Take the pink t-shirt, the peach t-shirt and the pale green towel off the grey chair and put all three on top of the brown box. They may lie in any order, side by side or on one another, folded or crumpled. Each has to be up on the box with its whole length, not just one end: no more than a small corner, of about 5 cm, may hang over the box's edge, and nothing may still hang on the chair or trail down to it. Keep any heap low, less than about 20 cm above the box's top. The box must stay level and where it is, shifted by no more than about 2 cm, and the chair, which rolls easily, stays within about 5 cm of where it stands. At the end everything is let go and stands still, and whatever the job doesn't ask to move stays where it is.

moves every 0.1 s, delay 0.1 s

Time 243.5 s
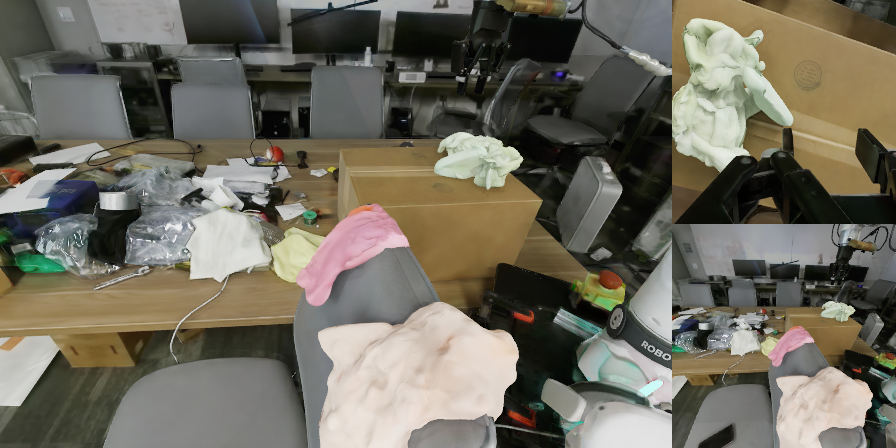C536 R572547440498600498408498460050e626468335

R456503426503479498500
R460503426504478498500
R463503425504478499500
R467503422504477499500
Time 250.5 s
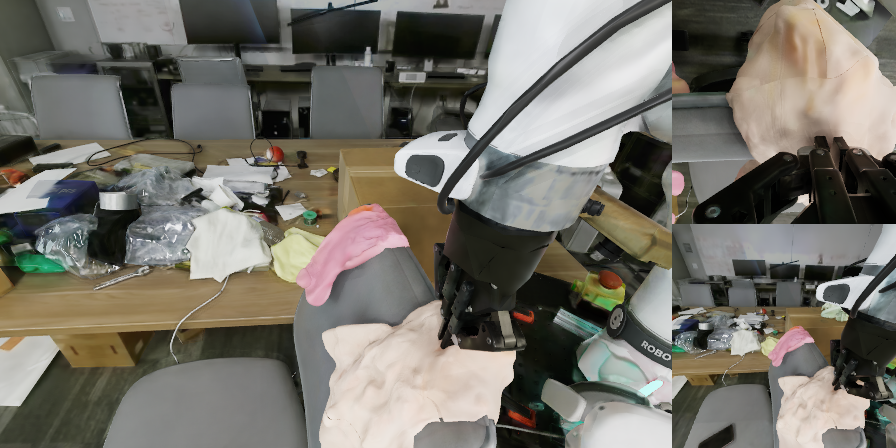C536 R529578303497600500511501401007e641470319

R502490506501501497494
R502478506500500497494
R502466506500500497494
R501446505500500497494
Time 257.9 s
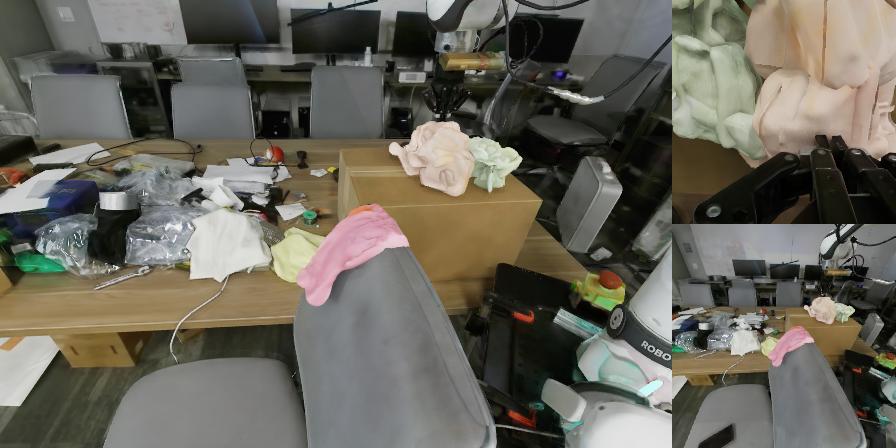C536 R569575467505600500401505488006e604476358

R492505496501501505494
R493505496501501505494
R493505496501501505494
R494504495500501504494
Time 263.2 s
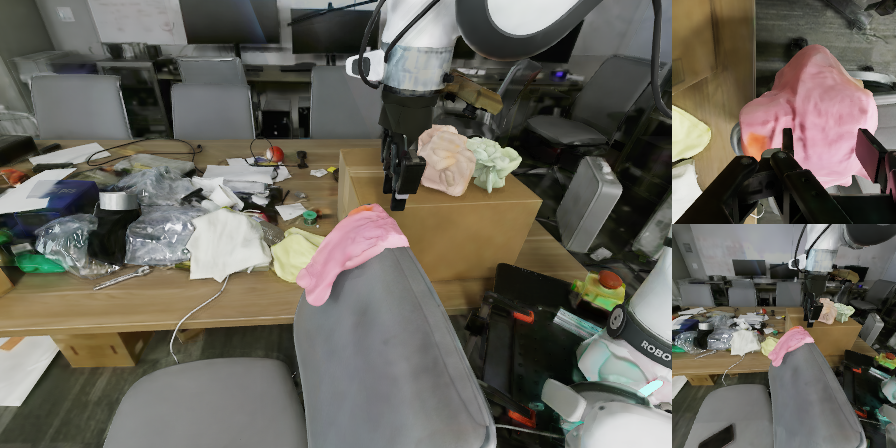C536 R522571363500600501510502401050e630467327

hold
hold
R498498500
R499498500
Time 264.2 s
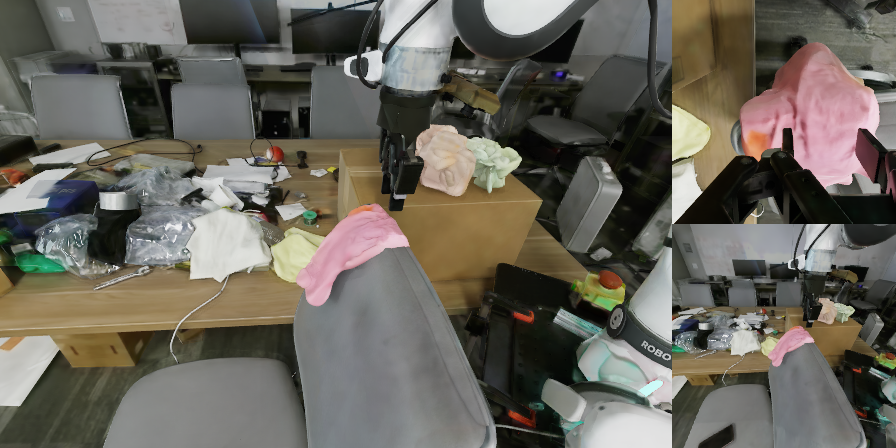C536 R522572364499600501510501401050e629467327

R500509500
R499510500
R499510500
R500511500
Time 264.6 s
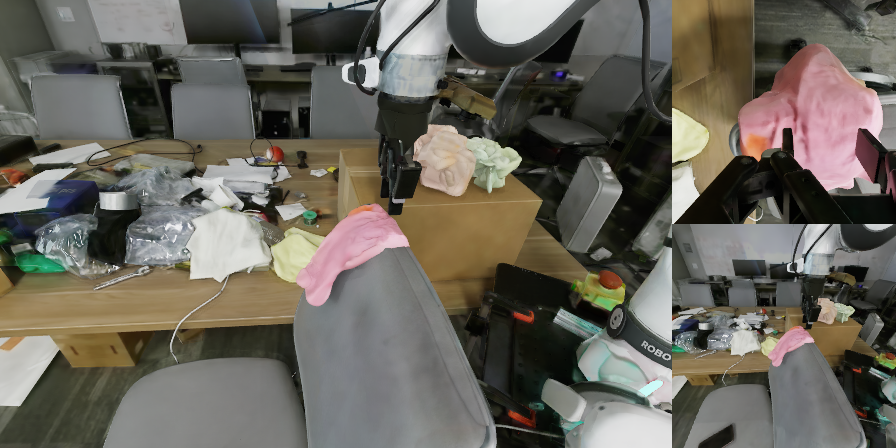C536 R521574364500600501510501401050e628467328

R500512500
R501512500499501500500
R502512499
R503513499
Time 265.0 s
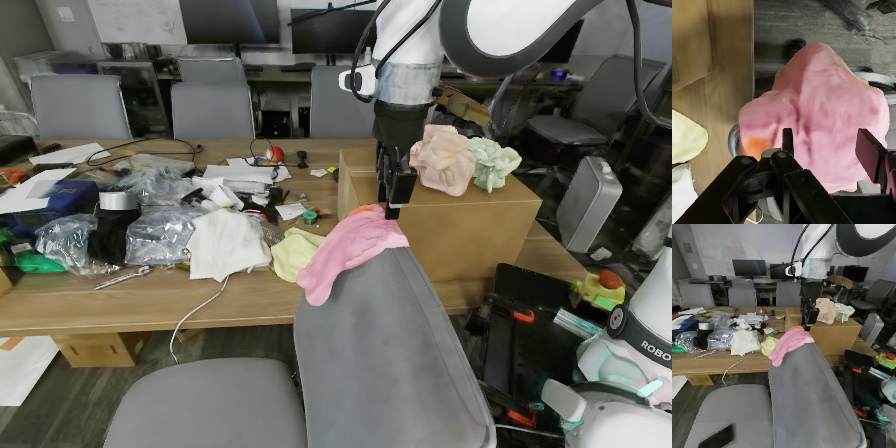C536 R521576364501600500510500401050e626467328

R502512499
R503512499
R503512499
R503512499
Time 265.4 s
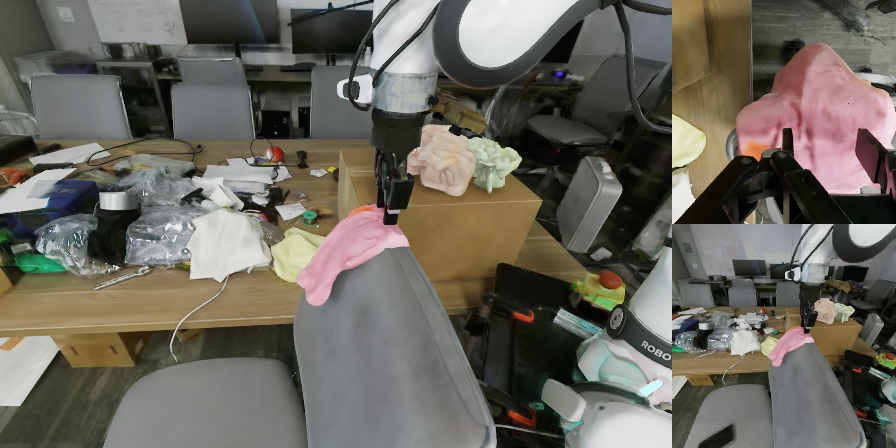C536 R521579364501600500510500400050e624467329

R504512498
R504512498
R504512498
R504512498
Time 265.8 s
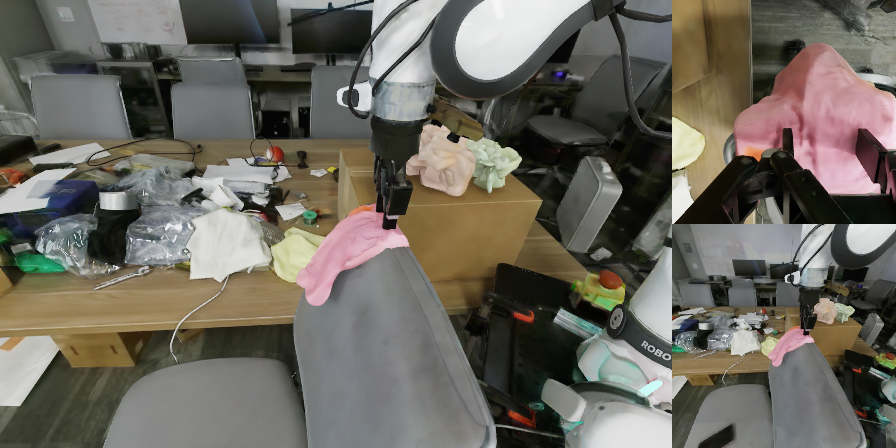C536 R520581364501600500509500400050e623467329

R500500500
hold
hold
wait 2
R501504500500500500460
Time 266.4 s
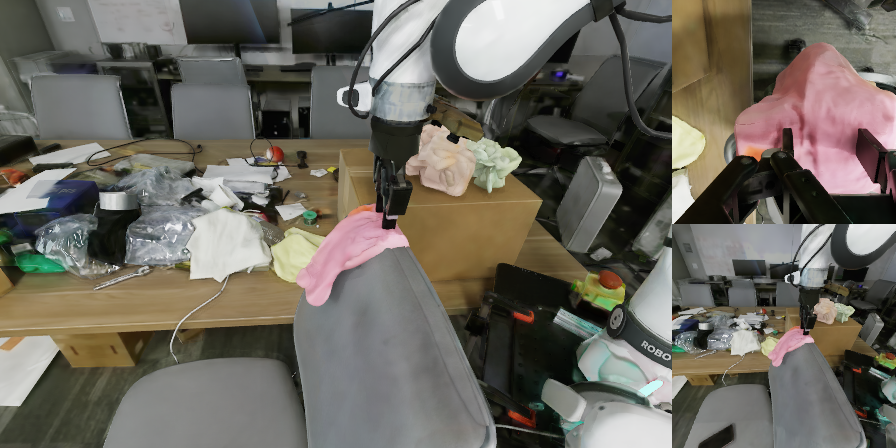C536 R520581364501600500509500400050e623467329

R501507500500500500460
R501507499500500500460
R502509497500500499463
R504510495500500498473
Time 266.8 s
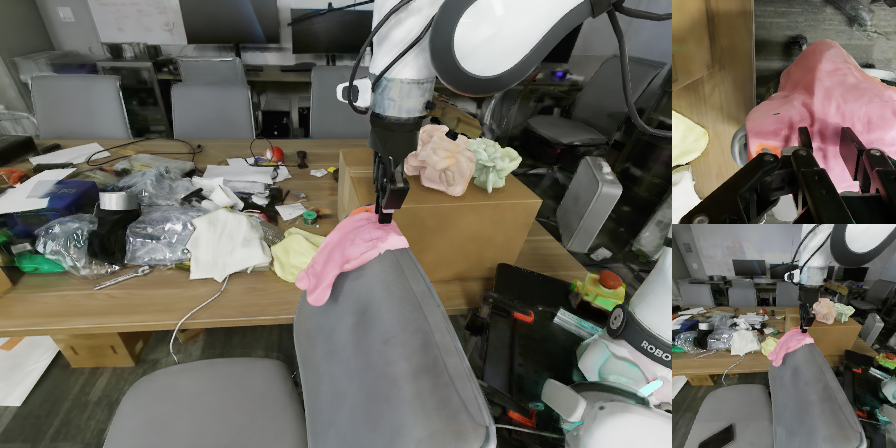C536 R519580366499600500509500400022e623467329

R505511493500499498483
R505502495500500498493
R505493496500499499494
R505481496501499499494
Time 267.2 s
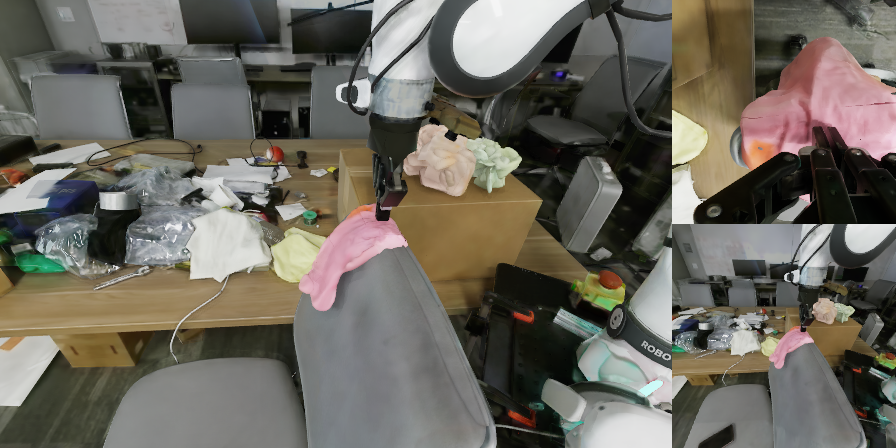C536 R519581365500600500509500400006e623467329

R505469496501499500494
R505449497
R505433498
R506419498
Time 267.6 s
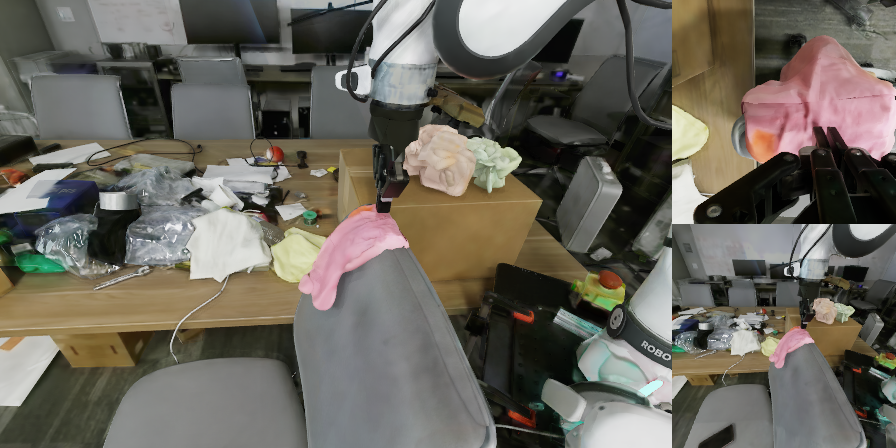C536 R519574365499600500510500401006e625467329

R506411499
R509408504
R510409509
R514414518
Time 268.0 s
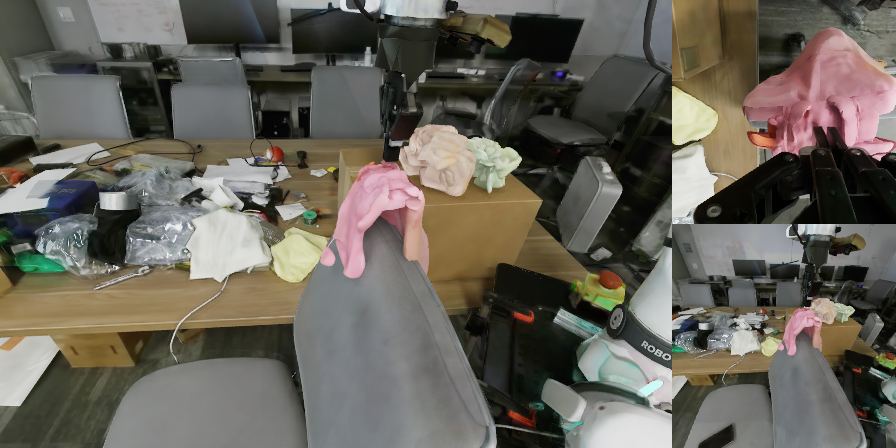C536 R519550365498600500511500401006e632468327

R517420527
R519432533
R520442535
R518456531501501497494
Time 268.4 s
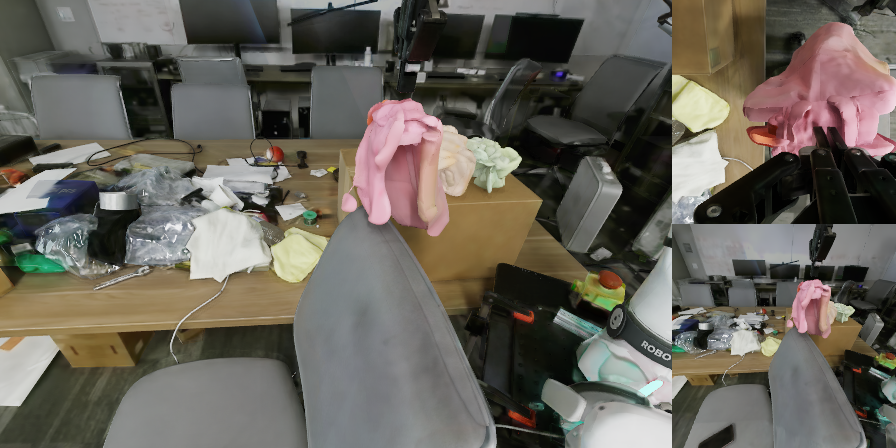C536 R523528370497600499511500401006e635468326

R515467526502501497494
R510479518502501497494
R506488513502501497494
R505493510502501496494
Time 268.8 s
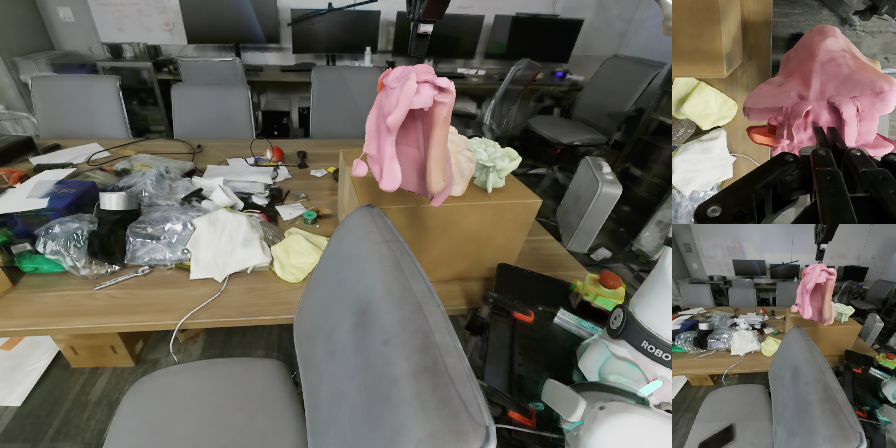C536 R525519375496600499511499401006e634468327

R506494509502501496494
R506494509502501497494
R507493509503501497494
R506494508503500498494
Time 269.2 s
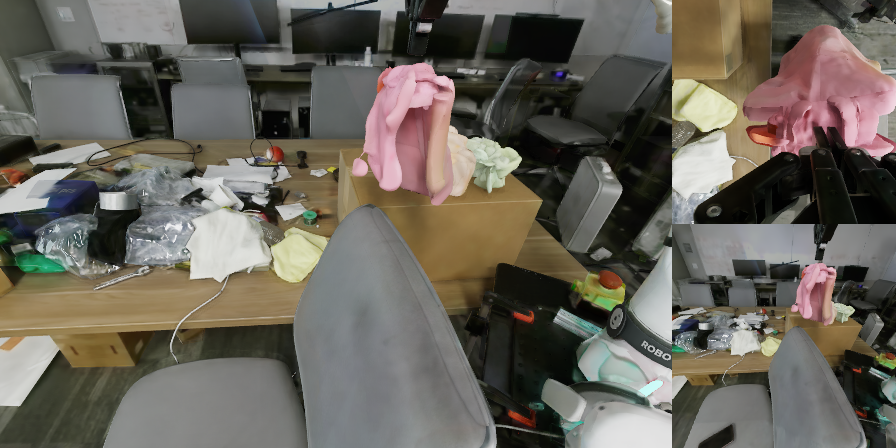C536 R525519376498600498511498401006e633468327

R504495506
R502498503
hold
hold
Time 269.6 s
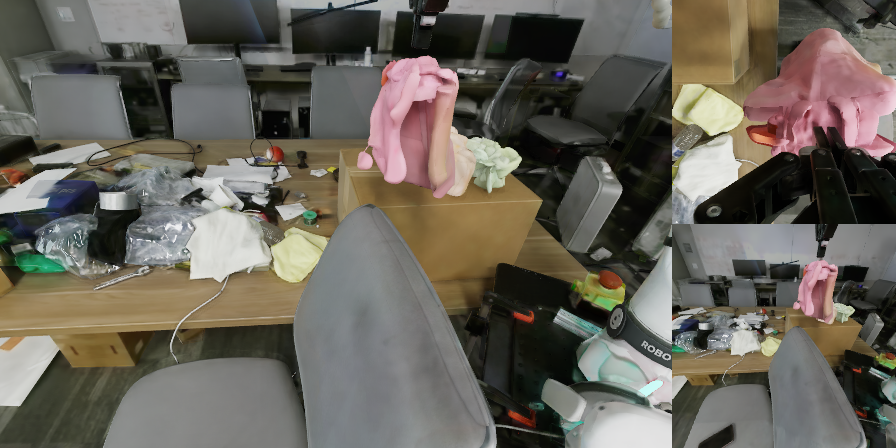C536 R527517378499600500510500401006e633468327

hold
hold
hold
R502500508500504500495
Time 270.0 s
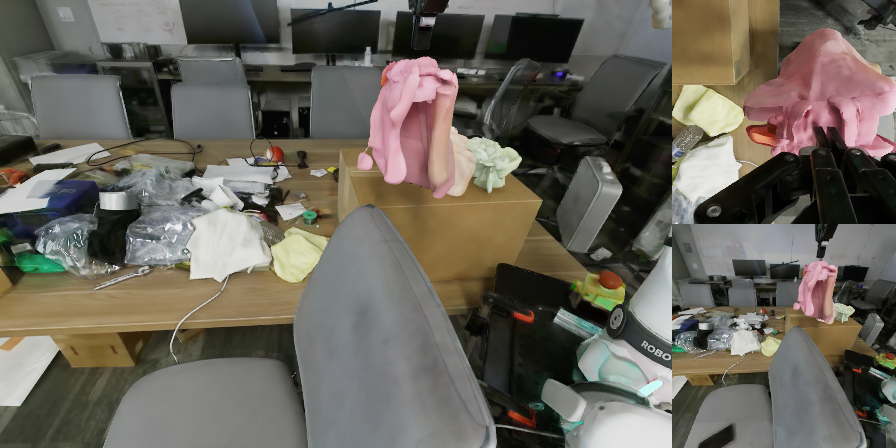C536 R527518378500600501511501401006e633468327

R504501517500509500495
R507501535500518500495
R508502550500525500495
R509503564500532501495
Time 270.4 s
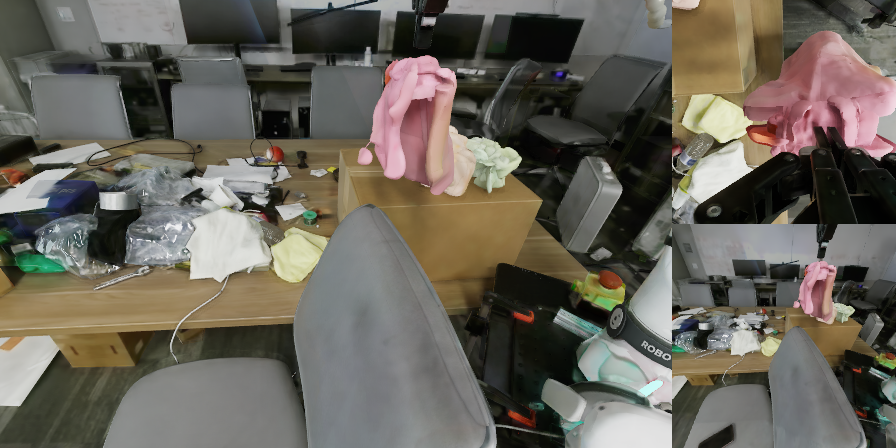C536 R529518384500600501502501400006e631468328

R508504572500535501495
R506506575500537501495
R504507576500538501495
R503510577501539501495
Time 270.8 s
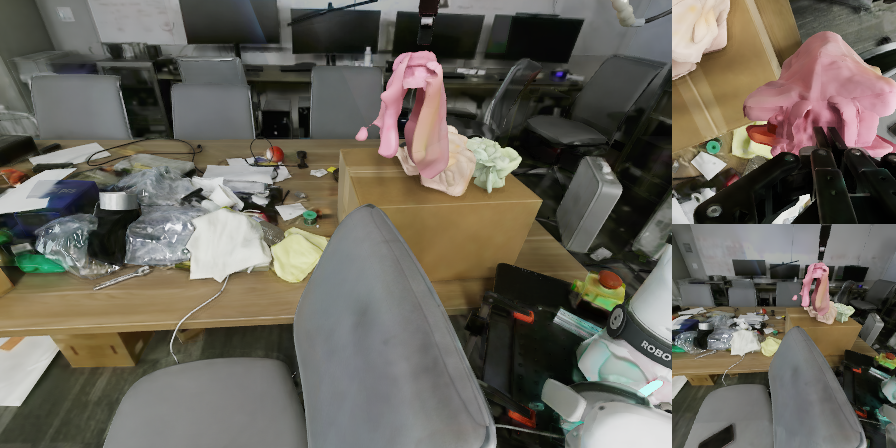C536 R534519404501600501468501405006e625467331

R502512577501539501495
R501515577501539502495
R500518576500539502495
R498524569500538503495
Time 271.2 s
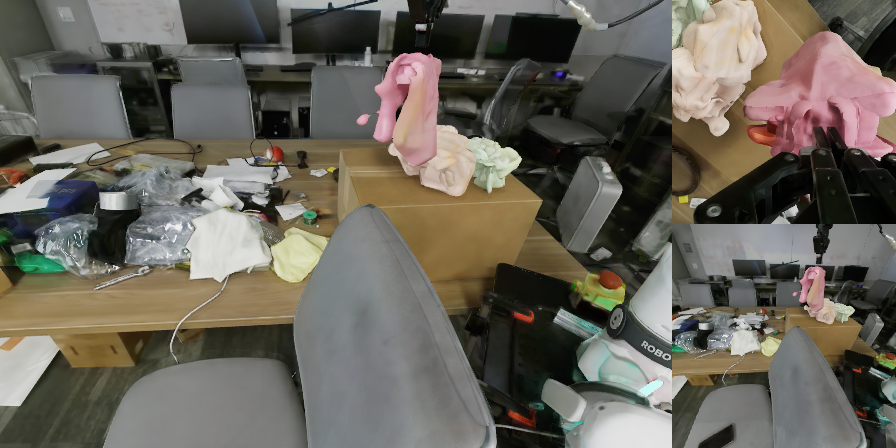C536 R539523428503600502435503424006e616468339

R496529562500538504495
R494538550500529504495
R492544540500520504495
R491552526500512504495
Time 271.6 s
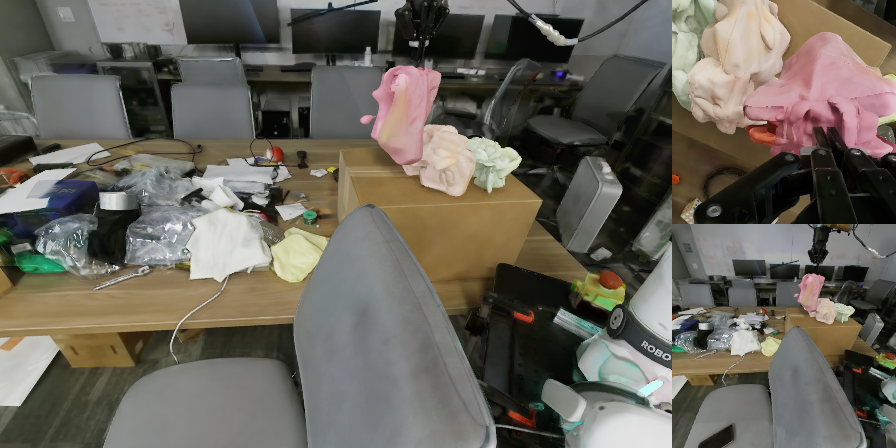C536 R541533446504600501414504448006e607471347

R491557515500508504495
R491562505499506504495
R493565498499505504495
R494563495500504505495
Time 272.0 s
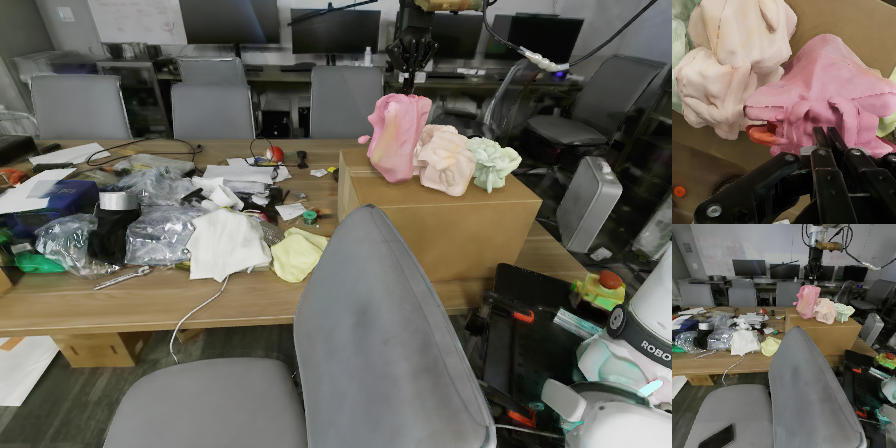C536 R540550453505600501412505453006e603474352

R495560494500504505495
R496551493500504505495
R496543493500503505495
R496537494500503505495
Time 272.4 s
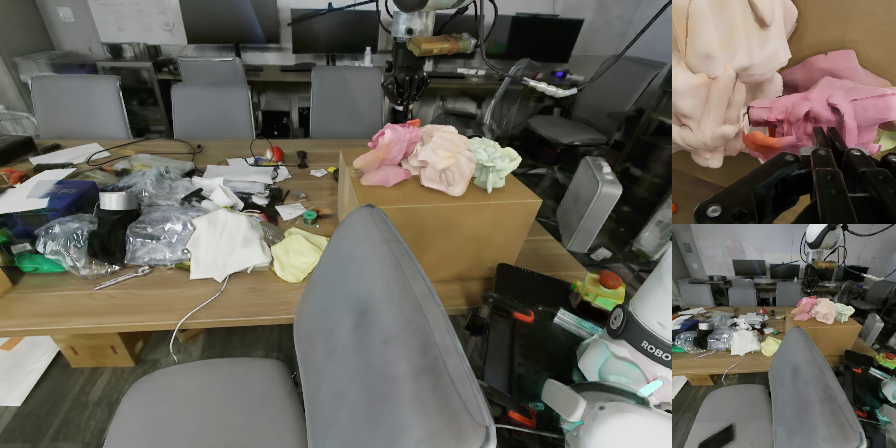C536 R540566453505600501412505454006e600475354

R495534494500503505495
R495531494500503505495
R495530495500503504495
R496521495500502504495
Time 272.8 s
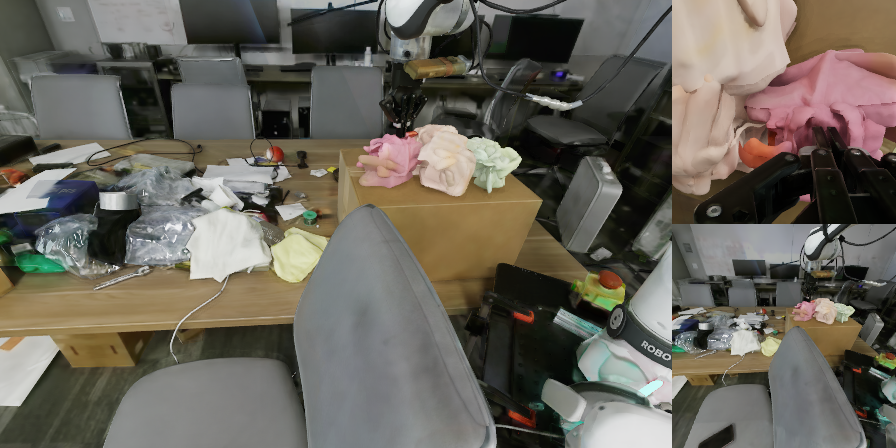C536 R540578452504600501411504454006e598476355

R495512495500502504495
R495505495500502505495
R495502495500502505495
R495501495500502505495
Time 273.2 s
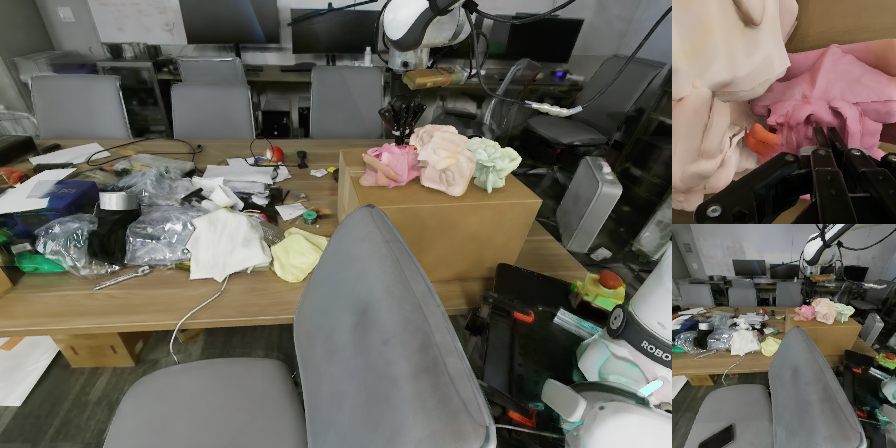C536 R540582453505600501411505455006e597477356

R496501495500502505495
R497501495500501504495
R500500495
R501498495
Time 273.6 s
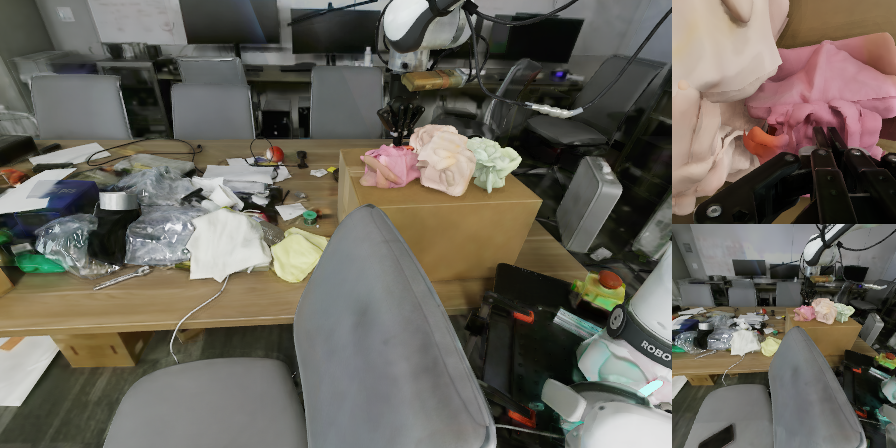C536 R539582452502600501410502456006e597477356

R501497496
R501497498
R500498499
hold
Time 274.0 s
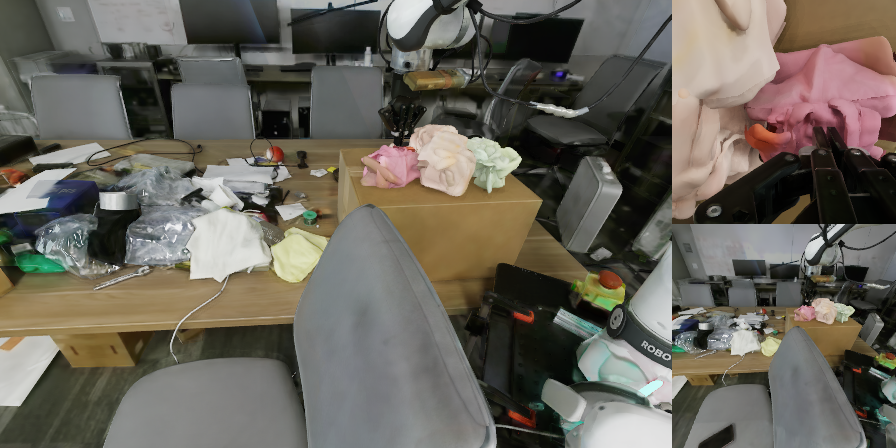C536 R539582451500600501410500456006e598476355

hold
hold
hold
hold
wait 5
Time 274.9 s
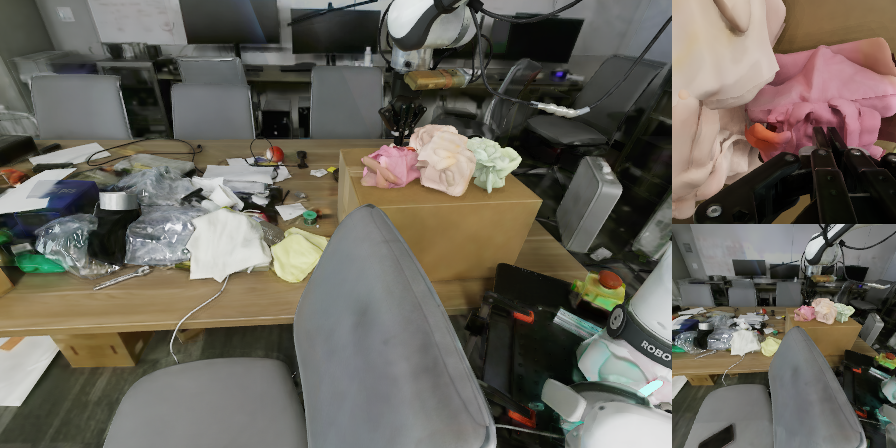C536 R539581451500600501410500456006e599476355

hold
hold
hold
R500501501500501499540
R500500501500501499540
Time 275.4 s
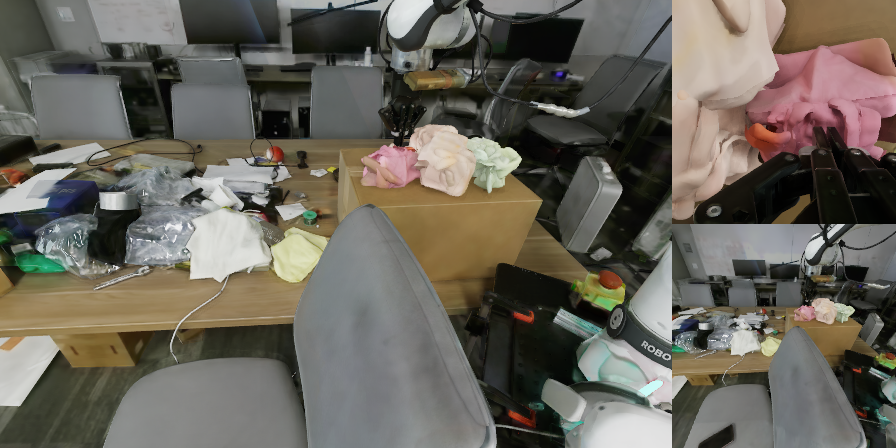C536 R539582451500600501410500456006e599476355

R500499502500501499540
R500498502500501500540
R500488502500501500540
R500479501500501500540
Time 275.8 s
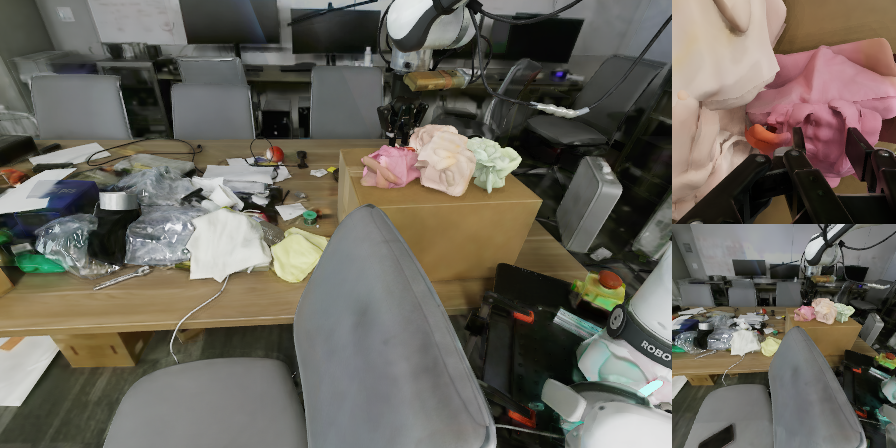C536 R539582451500600501410501456041e598476355

R500461500500500499540
R501446497499500499533
R505433496499500499523
R511427496500501499513
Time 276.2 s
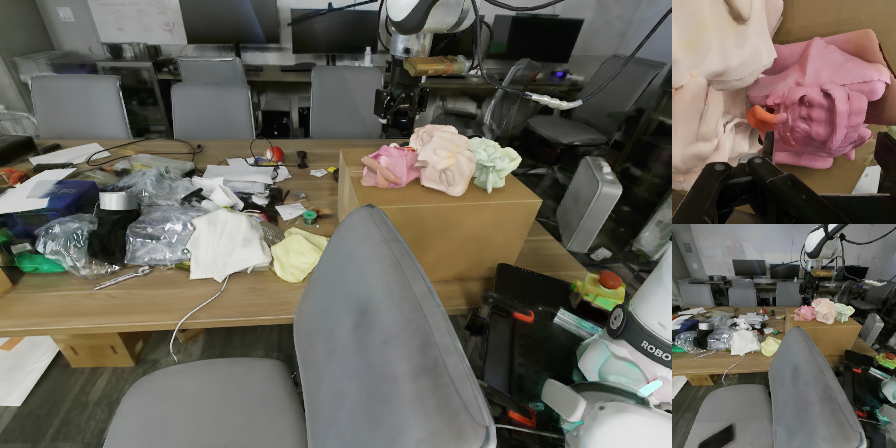C536 R537573452499600501410500456079e600475354

R520422497
R527420498
R529426498500501497500
R529432499500501497500
